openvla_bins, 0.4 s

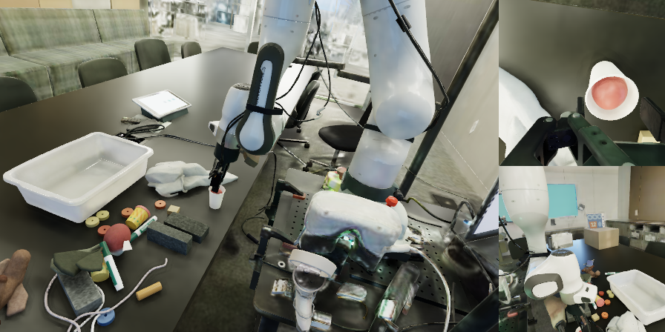R -106 61 936, -29 80 52, -19 49 -85, 56. Camera 644, 16 -84 -52

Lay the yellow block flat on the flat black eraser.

107 121 110 124 136 115 169
